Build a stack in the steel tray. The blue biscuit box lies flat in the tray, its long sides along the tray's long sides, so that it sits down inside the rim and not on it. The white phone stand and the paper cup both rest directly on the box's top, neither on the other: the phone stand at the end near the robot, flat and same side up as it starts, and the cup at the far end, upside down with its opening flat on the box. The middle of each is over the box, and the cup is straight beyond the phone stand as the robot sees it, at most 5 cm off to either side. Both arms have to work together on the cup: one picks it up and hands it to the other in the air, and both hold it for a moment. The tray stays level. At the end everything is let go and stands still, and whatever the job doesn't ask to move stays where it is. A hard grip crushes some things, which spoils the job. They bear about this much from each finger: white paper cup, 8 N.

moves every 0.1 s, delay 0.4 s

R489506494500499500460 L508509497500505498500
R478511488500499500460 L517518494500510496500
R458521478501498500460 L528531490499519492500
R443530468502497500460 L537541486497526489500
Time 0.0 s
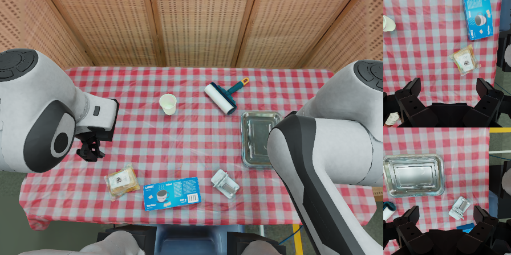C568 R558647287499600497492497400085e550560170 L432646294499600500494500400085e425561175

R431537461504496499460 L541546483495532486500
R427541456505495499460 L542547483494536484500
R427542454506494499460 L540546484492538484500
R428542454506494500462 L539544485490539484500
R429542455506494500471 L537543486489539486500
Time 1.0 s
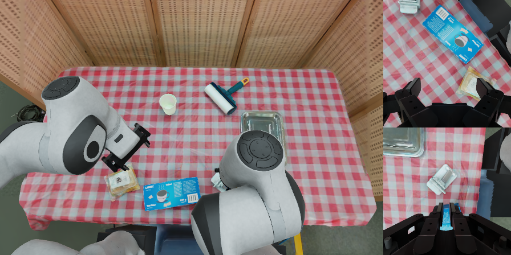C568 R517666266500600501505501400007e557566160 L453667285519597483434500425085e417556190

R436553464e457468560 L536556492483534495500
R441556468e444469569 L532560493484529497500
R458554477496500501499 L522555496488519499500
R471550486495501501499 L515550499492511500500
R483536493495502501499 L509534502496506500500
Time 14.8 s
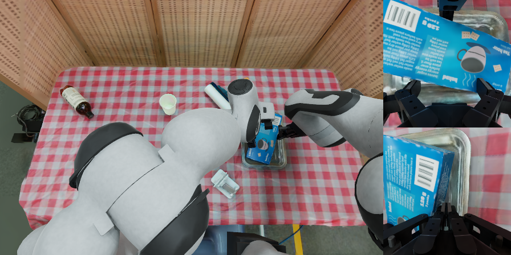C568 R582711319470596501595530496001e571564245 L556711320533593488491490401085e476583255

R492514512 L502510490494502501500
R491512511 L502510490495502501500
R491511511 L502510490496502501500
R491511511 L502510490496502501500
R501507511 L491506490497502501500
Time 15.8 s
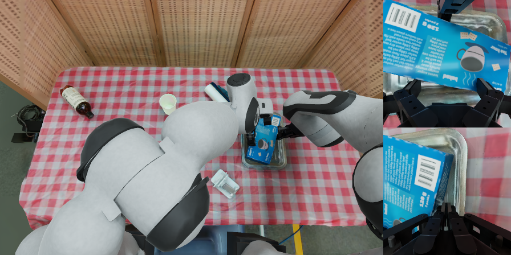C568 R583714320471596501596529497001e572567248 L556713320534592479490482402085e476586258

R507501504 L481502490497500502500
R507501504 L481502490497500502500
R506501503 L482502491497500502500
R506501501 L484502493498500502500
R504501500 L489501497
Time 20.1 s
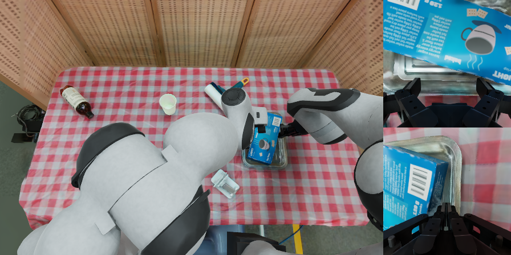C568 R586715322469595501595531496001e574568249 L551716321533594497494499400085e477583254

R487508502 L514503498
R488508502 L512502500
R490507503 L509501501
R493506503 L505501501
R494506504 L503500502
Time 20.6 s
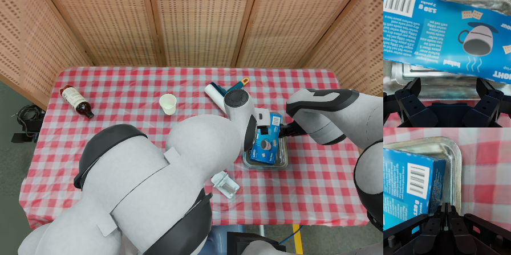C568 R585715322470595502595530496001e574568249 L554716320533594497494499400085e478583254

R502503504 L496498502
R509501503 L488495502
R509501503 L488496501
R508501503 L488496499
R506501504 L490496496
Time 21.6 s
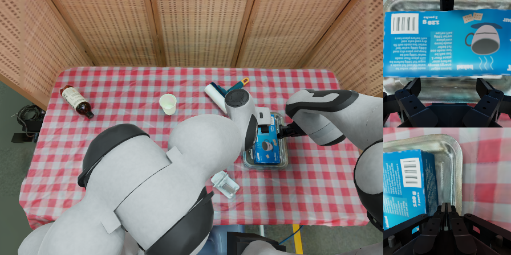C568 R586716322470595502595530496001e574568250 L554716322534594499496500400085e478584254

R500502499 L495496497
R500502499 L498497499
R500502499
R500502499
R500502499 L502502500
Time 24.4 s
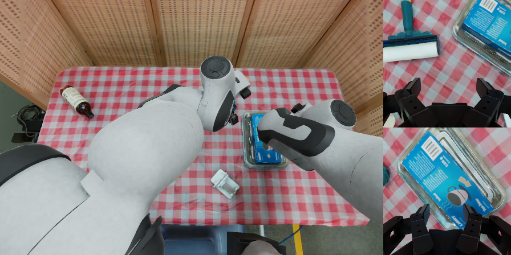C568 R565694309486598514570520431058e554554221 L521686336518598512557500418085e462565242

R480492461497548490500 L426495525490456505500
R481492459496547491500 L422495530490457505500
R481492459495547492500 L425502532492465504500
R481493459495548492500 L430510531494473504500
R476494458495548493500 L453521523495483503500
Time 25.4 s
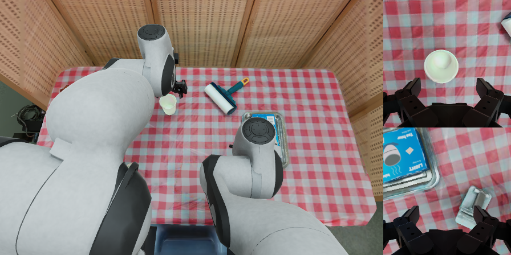C568 R536693285509600498466502406085e530556197 L469688353502600502600498496085e456566249

R499523486501509498500 L501499506
R506517493501507499500 L500499505
R509510497502506500500 L499500504
R510507499502505499500 L499501502
R510505499503504499500
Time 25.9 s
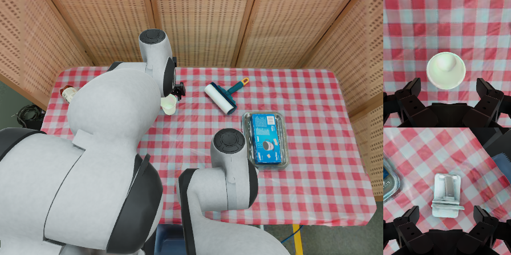C568 R523698274511599490438499421085e525558192 L468694353501600500600499498085e459569253

R510504499503503498500
R509503498503503498500
R508502498502502498500
R506500499
R504499501
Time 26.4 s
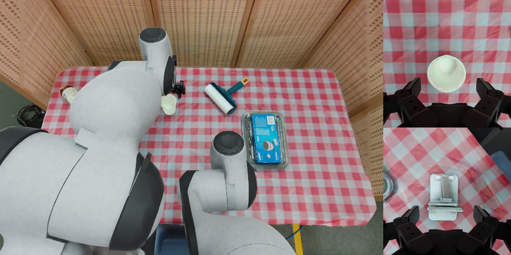C568 R523701273509599489435498424085e526557195 L468693355500600501600500499085e459570253

R502498501
R501498501
hold
hold
hold
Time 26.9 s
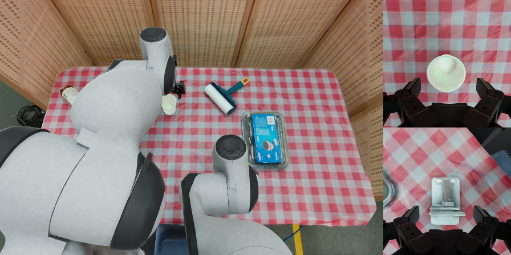C568 R525702272511599491434500425085e525558195 L468694355500600500600500499085e459570253

R499500498
R499500498
R499500498
R498500499
R498500499
R498500499
R498507499 L498506501
R498514499 L497513503
R499524499499501501500 L496522504
R500532502 L496530505
R499536503 L496533506
R495538503500502504500 L497533508
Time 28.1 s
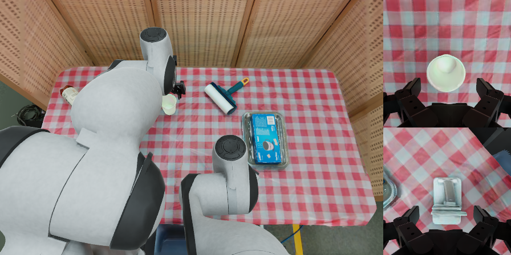C568 R525702272511599491434501425085e524558195 L468694354500600500600500499085e460570254

R490533504500502506500 L498527508502502500500
R488529505501502507500e500507550 L499522509503502500500
R488523508502501506500e490510535 L499514509503502500500
R491519509502500504500e483511524 L499508509503502500500
R495512510 L499504508502503500500
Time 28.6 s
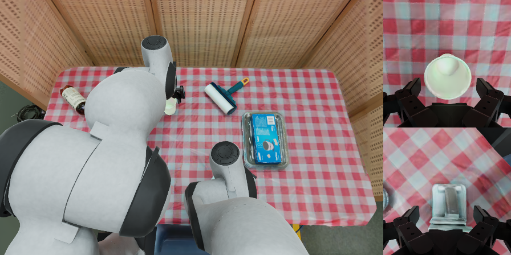C568 R528712271516598490434503425085e525557210 L467702353500600498600500502085e461573257

R499506512 L499503508502503499500
R499502513503499500460 L498504508502502499480
R498501513503499500460 L498505507502502500480
R498500513503499501460 L498505506502502500483
R499500510503499500460 L499504504501502500493
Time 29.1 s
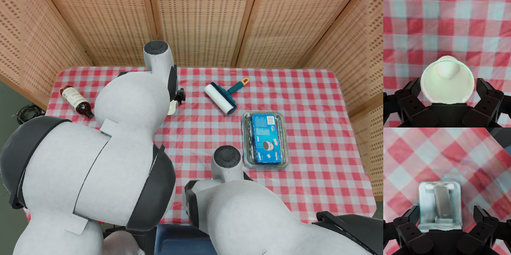C568 R525720269510599488432498427085e524559222 L468706354500600498600500502085e462576259

R500497507502499500460e501499499 L500505503
R500500500500500500460 L500500500500500500500
R500500500500500500460
R500500500500500500460
hold
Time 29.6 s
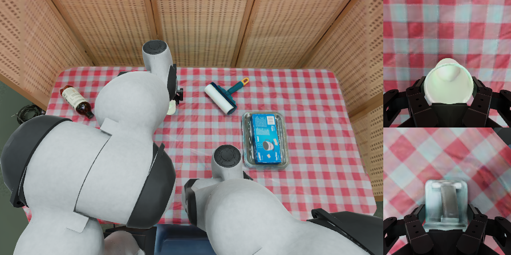C568 R525720271510599489432499427064e523560222 L467706355501600499600499500065e462576259

R500499500500500500514
R500498500500500500514
R499498501501500500514
R499498501501500500509
R497498503
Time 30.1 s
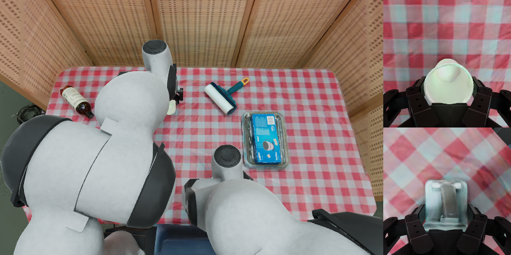C568 R525720271510599489432499427064e523560222 L467706355501600499600499500065e462576259

R495498505
R495499505
R495499504
R496500504501500500460 L500488499
R497501504501500499460e492503497 L500477499
R498501504501501499460e492503497 L501455498500500496500
R498500505501500499460 L503435496499500491500
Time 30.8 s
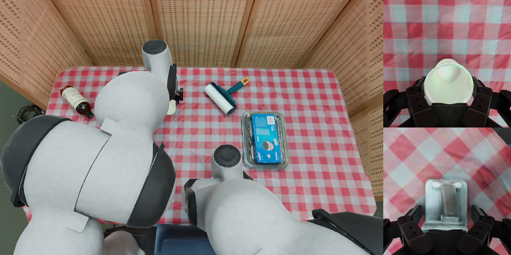C568 R525720271510599489432499427078e523560222 L467706355501600499600499500065e462575259

R499498504501500499460 L512425484499500478500
R499498504501500500460 L518422473499501467500
R499491504501500500460 L525436459499502458500
R499483504e517491484 L529452448499503454500
R501471506e526486472 L532469443500503453500
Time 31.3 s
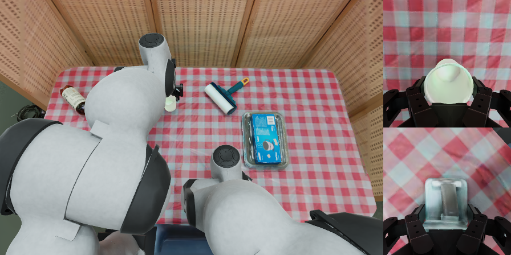C568 R524720271510599490432499427064e523560222 L469698357505600500600495501065e459572256

R500463504 L535480442501503454500
R505457509498497502490e514490451 L536486444501503454500
R512452518498493501490e506494450 L536487446502503454500
R523452530498485501490e503497461 L536486448502502454500
R533453541500477500490e501498473 L535486450503501454500
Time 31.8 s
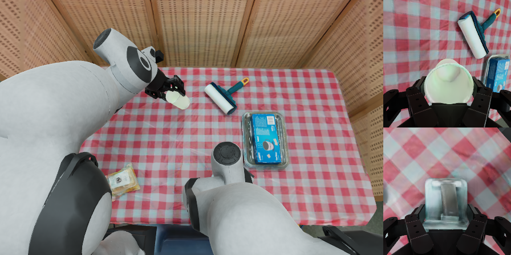C568 R526716274512599492433502426064e524558217 L479680347554584500584446503065e444562248

R542462544500471499490 L537488449503501456500
R547474539499468499490 L539491448503500457500
R551486531498467499490 L535493453503500465500
R554494527497467500490 L530494460502500473500
R555499527497468501490 L519494474502500483500
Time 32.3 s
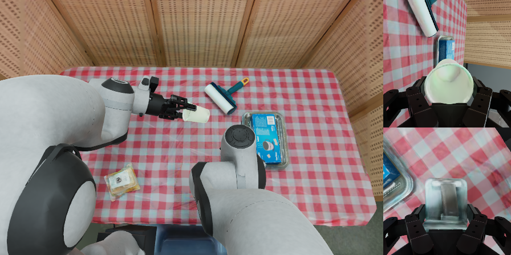C568 R532702283511599494443501418064e528556207 L494676328592539499539408503065e440562250

R554503529498470502490 L509491486502500490500
R548507529499477503490 L502489494503500495500
R543511528499483504490 L499488497503500496500
R530518522499489505490 L499488497502500497500
R518524518500494505490 L500489496502500497500
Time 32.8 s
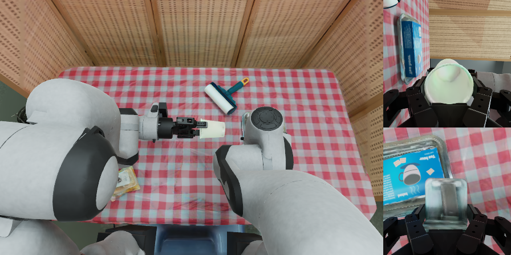C568 R553696294517599498481501402064e532555211 L506677314600503499503400503065e443568259

R504521513500498506490 L500491495
R494515510501500507490 L500493495
R490508509501501506490 L500495495
R493503508502500503490 L499497496
R496501506 L499499497
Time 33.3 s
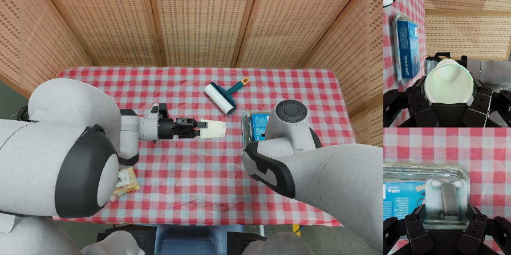C568 R569699301519598499500499400064e547554222 L506676314600500500500400501065e443569260

R498501505
R499501503
R500502502
hold
hold
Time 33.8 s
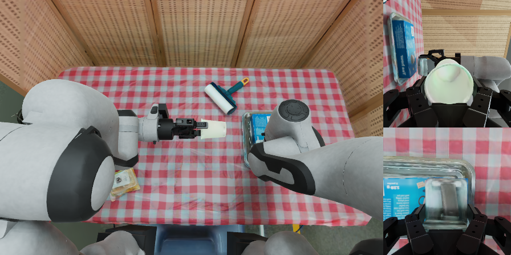C568 R568702303515599499500499400064e556555226 L507674313600499500499400500065e442568258

hold
hold
hold
hold
hold
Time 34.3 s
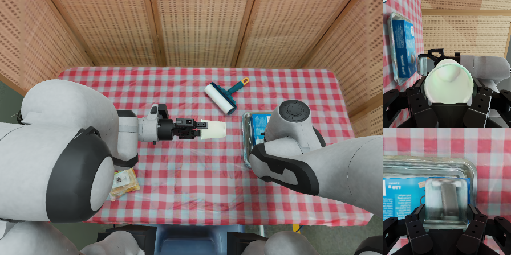C568 R567702303514599500500500400064e558555226 L506674312600499500499400500065e442567258

R501505499
R501511498
R500516498
R498520498
R496519500
R494517501
R494511502
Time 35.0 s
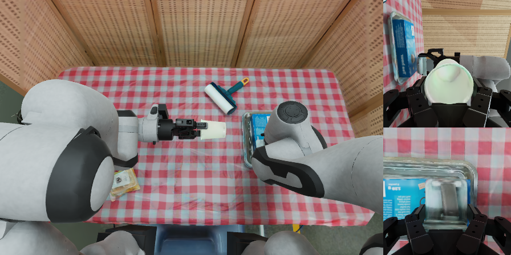C568 R569704303517599501501501400064e562556228 L506674312600499500499400500065e442567258

R495506503
R497502503499500500521
R498500502499500499521
R498500500499500499521
R499500499499500499515
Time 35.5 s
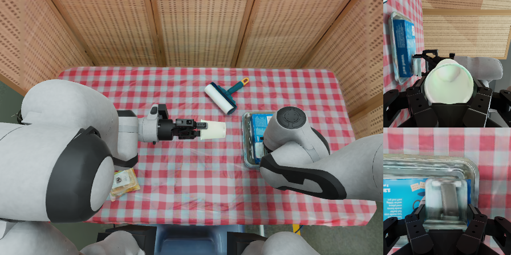C568 R568709302514599500500500400064e570558231 L506674312600499500499400500065e442567258

R500489498499500499507
R501478498
R502457498
R507440495499499496500
R504423492499498498500e371490430
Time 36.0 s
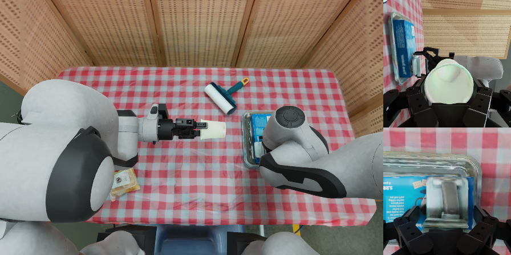C568 R567709303513599501500501400085e569558231 L506674312600499500499400500065e442567258

R497408491500497502500e380496417
R472404498502497509500e405501417
R449405506504497516500e434504424
R430423511505496522500
R422444510503497526500
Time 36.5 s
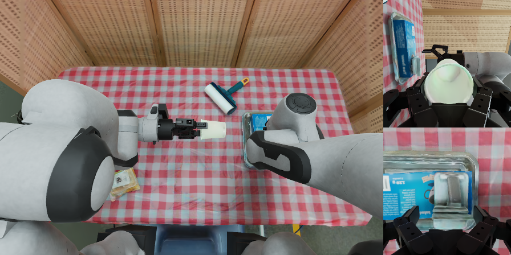C568 R565698305507600497497497400085e553555223 L506674312600500500500400500065e442568258

R420461510501497528500
R420468511500498528500
R425475512500498524500
R429480513500498521500
R444494510500498514500
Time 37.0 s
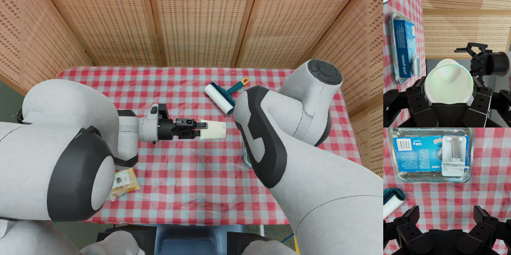C568 R544668308485599501498500400085e533554203 L506674313600500499500400500065e442568259

R457506507499498510500
R473510504499499506500
R485509504500500504500
R493505505
R496502505
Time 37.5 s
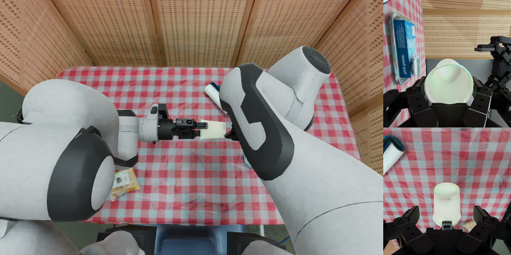C568 R517661312461592500500500400085e536554203 L506674313600500499500400500065e442568259

R497500505
R497500505
R497500504
R498501502
hold
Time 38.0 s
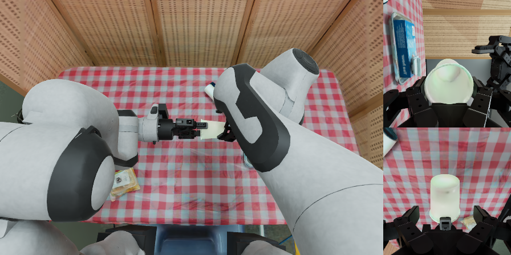C568 R514663312459591498500498400085e537554205 L506674313600500499500400500065e442568259

R502501500
R503501500
R503501500
R502501499
hold
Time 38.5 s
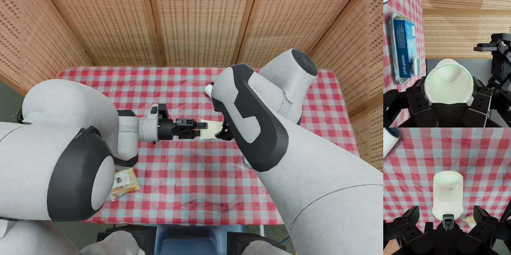C568 R513662313458591500499500400085e537554205 L506674313600500499500400500065e442568259

hold
hold
hold
hold
hold
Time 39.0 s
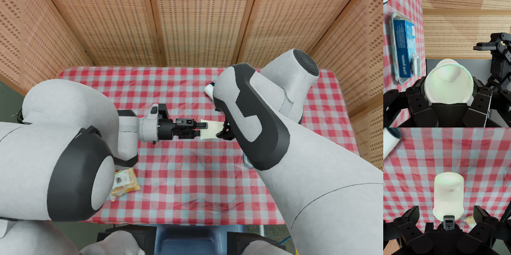C568 R513663313458591500500500400085e537554206 L506674313600500499500400500065e442568259

R498507498
R495513498499500501500
R492521498
R490526499
R488529500
R487529501
R487526502
R488522502
R490517503
